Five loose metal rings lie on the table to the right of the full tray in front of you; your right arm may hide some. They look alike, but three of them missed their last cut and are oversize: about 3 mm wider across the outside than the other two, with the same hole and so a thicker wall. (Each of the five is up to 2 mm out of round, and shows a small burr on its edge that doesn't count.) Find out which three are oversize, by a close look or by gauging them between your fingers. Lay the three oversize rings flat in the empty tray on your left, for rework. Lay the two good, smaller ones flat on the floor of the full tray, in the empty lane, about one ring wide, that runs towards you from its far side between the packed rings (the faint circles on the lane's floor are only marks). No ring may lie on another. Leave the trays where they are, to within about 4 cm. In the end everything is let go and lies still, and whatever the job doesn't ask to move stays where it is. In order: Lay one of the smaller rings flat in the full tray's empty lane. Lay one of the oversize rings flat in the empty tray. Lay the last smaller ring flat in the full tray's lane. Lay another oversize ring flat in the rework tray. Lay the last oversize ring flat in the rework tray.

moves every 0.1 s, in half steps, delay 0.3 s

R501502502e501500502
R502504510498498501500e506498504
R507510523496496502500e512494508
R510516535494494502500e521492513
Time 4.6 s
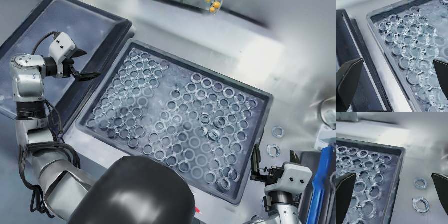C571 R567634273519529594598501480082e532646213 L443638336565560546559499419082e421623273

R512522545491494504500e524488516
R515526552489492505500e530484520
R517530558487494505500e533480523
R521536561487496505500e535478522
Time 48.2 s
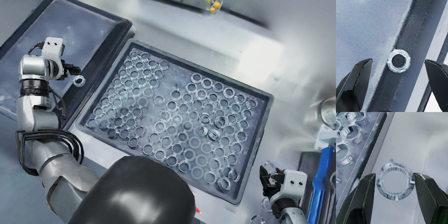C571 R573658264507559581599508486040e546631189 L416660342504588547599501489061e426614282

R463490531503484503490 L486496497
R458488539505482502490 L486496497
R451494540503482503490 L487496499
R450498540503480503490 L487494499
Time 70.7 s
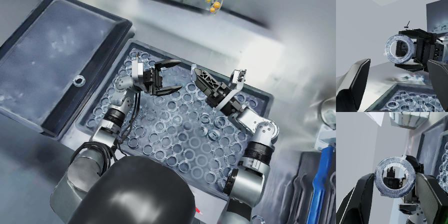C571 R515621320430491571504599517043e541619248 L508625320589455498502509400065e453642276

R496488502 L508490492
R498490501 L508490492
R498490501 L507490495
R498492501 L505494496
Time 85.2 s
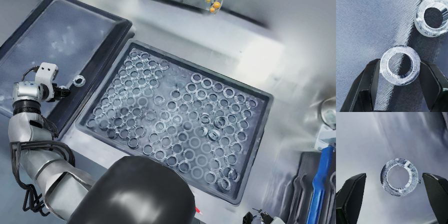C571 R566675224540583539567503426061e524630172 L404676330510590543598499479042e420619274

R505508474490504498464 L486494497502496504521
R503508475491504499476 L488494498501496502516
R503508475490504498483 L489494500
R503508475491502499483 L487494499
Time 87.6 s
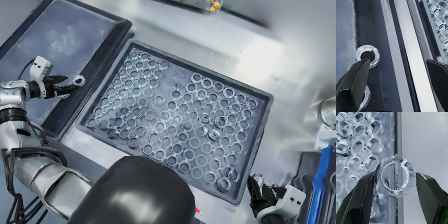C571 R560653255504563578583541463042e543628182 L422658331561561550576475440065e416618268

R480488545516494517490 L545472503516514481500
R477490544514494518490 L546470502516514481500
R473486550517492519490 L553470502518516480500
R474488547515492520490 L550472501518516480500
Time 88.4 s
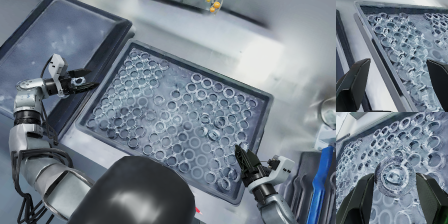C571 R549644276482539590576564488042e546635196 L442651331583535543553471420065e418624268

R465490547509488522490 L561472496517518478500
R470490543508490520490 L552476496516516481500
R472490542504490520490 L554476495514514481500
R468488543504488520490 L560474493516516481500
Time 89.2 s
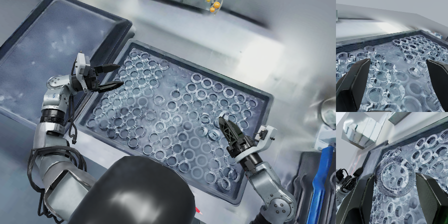C571 R535635294460517590558581510042e545639214 L465643330596505527528477407065e425632271

R477494527498488516490 L557476487516514481500
R485496526496490512490 L561474486516514481500
R484494524499490513490 L555478486514512481500
R481496523497490514490 L559476484517512482500
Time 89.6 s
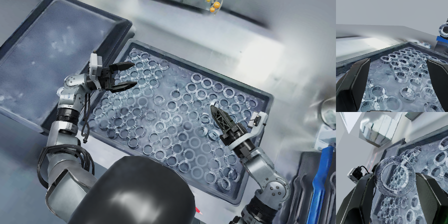C571 R529631300451509587547587517042e543639222 L477638328598490518516483403065e431635273

R481496523496490512490 L562472483518514480500
R483496522496490510490 L559476484516512481500
R484498519496490512490 L558476483516510481500e536502513
R484498519496488512490 L561474481516510481500e540500514
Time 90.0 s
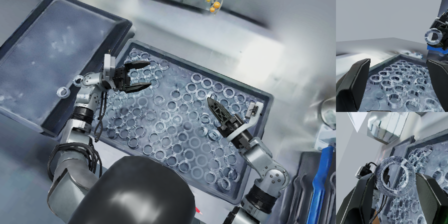C571 R525628305445505583538590520042e543637227 L489633325597476507505491401065e438638275

R486498519498490510490 L556472483514510481500
R486500519495490509490e495484530 L557472487513510479500
R486498519496490510490 L556472488514508481500
R491500515497492508490 L540482492510504487500
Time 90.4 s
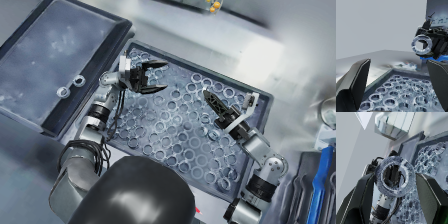C571 R522626308439501579530593522042e543634232 L500628321593464496496502400065e446639278

R495500515496494506490 L516498498505502496500
R489498515495490509490
R488496518495488509490
R490502517493490509490
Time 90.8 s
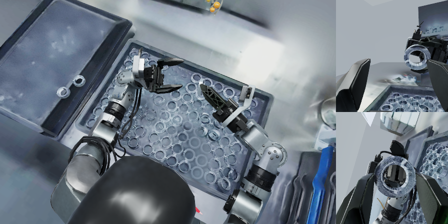C571 R520624311435498576524594523042e543630237 L509623319589455489492509401065e454638280

R493504516494492507490
R493502514494492507490
R494502511496492506490
R496502512496492506490
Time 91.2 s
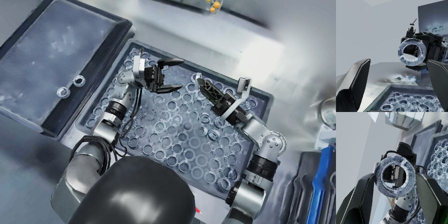C571 R517622314430495571517596523042e543625242 L509624320589455489492509401065e455638280

R498504512495494504490
R499504509494494502490 Le490496502
R500506506496496502490 Le488496503
R500506506496496502490
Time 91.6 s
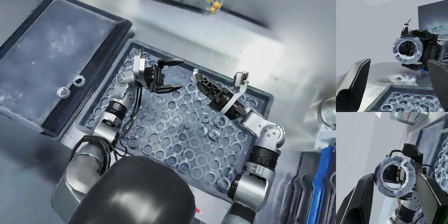C571 R515621316426493567511597522042e543620246 L509624320589455489492509401065e454638281

R502506506
R500506504496498502490 L497498503
R499504503 L497498503
R500504504498496501490 L497498503
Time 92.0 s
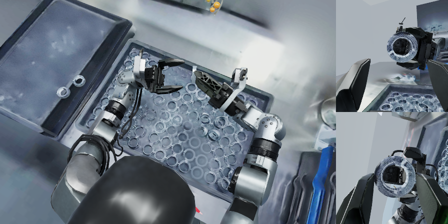C571 R515620318424492565508597521042e542614249 L510624319589456488491510401065e454637281

R497500503498498501490e482462520 L498498501
R499506503
R503508501
hold
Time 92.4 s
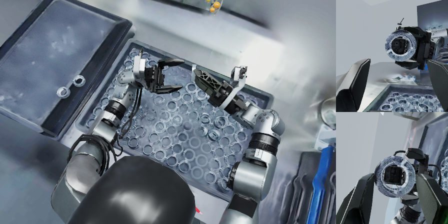C571 R514619319423491564506598521042e541610251 L510624319589455488492510401065e454637281

hold
R500496500
R500496500
hold
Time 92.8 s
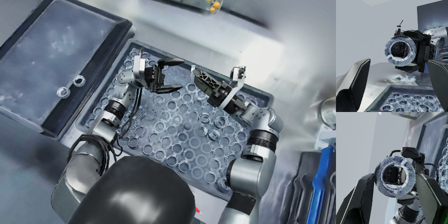C571 R514621319424492564506598519042e539607253 L510623319589455488492510401065e453637281

hold
hold
L512494497
L522488495
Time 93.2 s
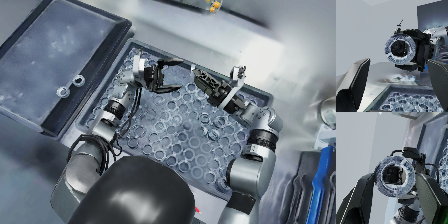C571 R514620319424492564506598520042e539607253 L509624319589455488492510401065e453637281

L527486493
L527488491
L523490493
L517492493
L515492494
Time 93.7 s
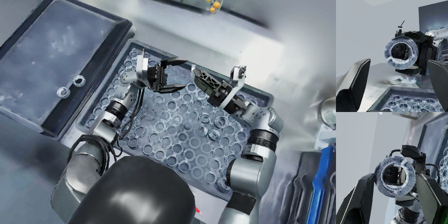C571 R514620319423492564506598520042e539607253 L512622319589455489493509401065e454637281

L517490493
L519490494
L519490494
L513492495
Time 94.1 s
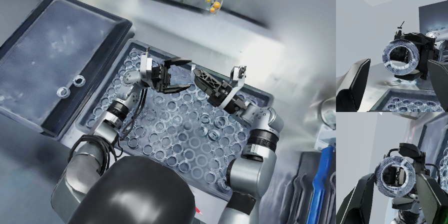C571 R514620319423492564506598520042e539607253 L514621318589455489493509401065e454638281

L507496497
L505496496502500499460
L504498498502500499460
L504498498502500499473
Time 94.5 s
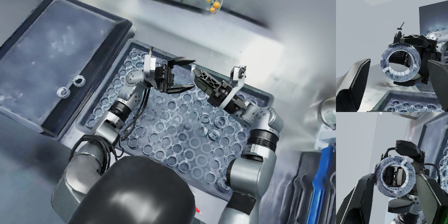C571 R514620319423492564506598520042e539607253 L517620318589455489492509401065e455638281

L504500498500500500483
L504500498500500500483
L504498498502500499483
hold
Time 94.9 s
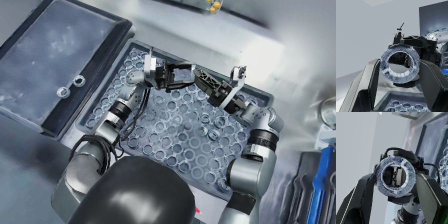C571 R514620319423492564506598520042e539607253 L517620318589455489493509401042e455638281

hold
hold
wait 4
R497500499498500501520
R497500499498500501520
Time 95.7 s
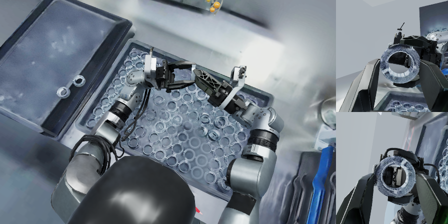C571 R514620319424492564507598520042e539607253 L517620318589455489493509401042e455638281

R500500500500500500516
hold
hold
R505502502
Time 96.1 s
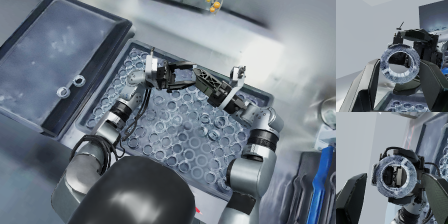C571 R514620319423492563506598519060e539607253 L518620317589455489493510401042e456638281

R505502502
R525498487 L476512504497498503490
R543494473 L451524507494496507490
R559490458 L436532512490494513490
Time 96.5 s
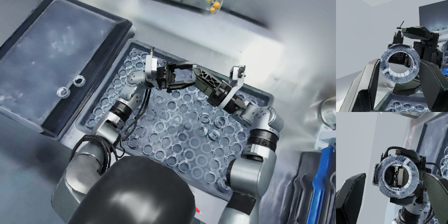C571 R513620319423492563506598520062e540607253 L517620317589455489493510401042e455638280

R561484453 L436528513486492514490
R545480462 L452520509488492512490
R524488479 L446522511488490514490
R508504492 L435526516485486517490
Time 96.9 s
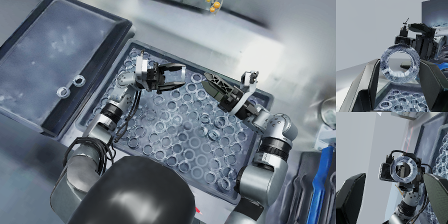C571 R522619314424493564507598519062e545609249 L509624319592460493495505400042e449638279

R504504498 L441522516486488514490
R506506500 L441520516486488512490
R504504500 L435524516485486515490
R504504500 L433526517485484517490
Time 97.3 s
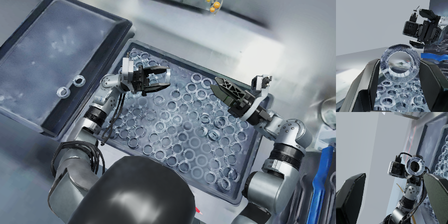C571 R526617310423491563505598520062e548609246 L499630320595470501500497400042e439638276

R504502500 L433522517485484515490
R504502500 L427524517485482515490
R504504500 L429524516485484517490
R504502500 L428522515485482517490
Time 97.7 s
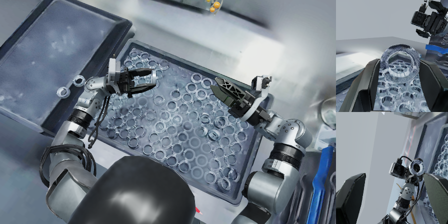C571 R526617310423491563505598520062e548609246 L489635322598480510508488401042e432636273

R504502500 L424524514483482518490
R504502500 L426524513483482518490
R504502500 L424522514485480517490
R504502500 L416526511484478519490
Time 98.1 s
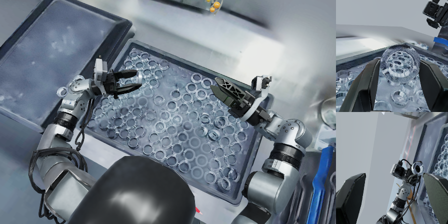C571 R526617310423491563505598520062e548609246 L478640324598493520518480404042e425633270

R504502500 L420524509483480518490
R504502498 L420522509484480519490
R504504498 L416524507484478519490
R502502499 L419522503484480519490
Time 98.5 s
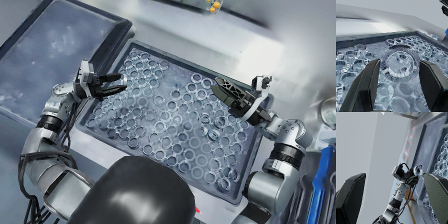C571 R526617310423492563506598520062e548609246 L465645325595507530530473409042e420629266

L417520504486478519490
L414522501485476521490
L419520499486478519490
L419516499485478521490
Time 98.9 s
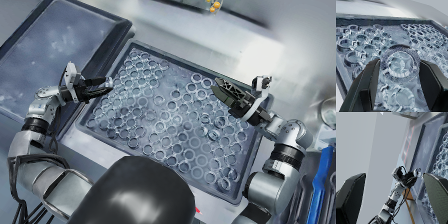C571 R526617310423492563507598520062e548609246 L453650325590521538543468415042e416624264

L414518497484476524490
L422516495485478521490e489484485
L422516493487478521490e489486483
L415520488485476526490
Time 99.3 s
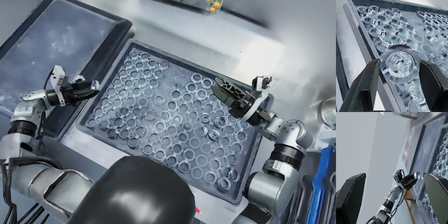C571 R526617310423492564506598520062e549610246 L440654324582535544555466424042e413621261

L425518486486480523490
L426516487487478525490
L420518485484474528490
L434514486486480523490
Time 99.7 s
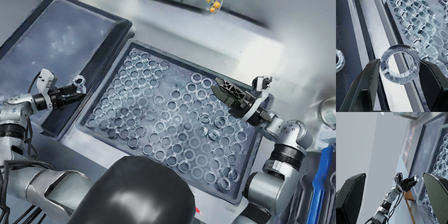C571 R526617310423492564506598520062e549610246 L428658322572549549568466434042e411617259

L438512487488480522490
L430514483485476528490
L420522475480470536490
L428518478480470536490
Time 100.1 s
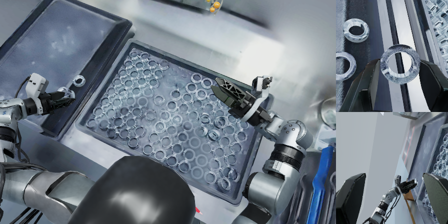C571 R526617310423492564506598520062e549610246 L418661319559562551578470445042e410614256

L438516480482470535490
L443518482482470535490
L455518484482472535490
L462520486482472535490
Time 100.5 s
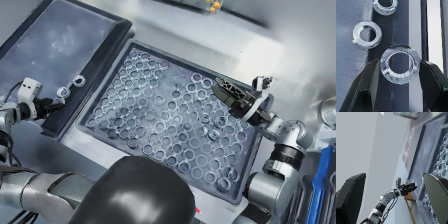C571 R526617310423492564506598520062e549610246 L407666315538577551590481461042e409610254

L472524490485480528490
L477530492491486519490
L479534491495492513490
L478536488495494509490
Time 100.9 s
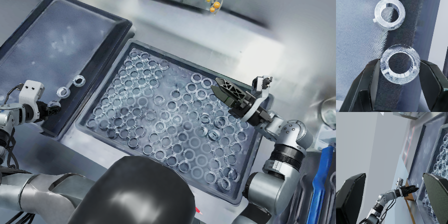C571 R526617310423492564506598520062e549610246 L402669312516587546597495476042e408608254

L476524488497494508490
L474510489497496508490
L474502489497496508520
L475500493499496507520
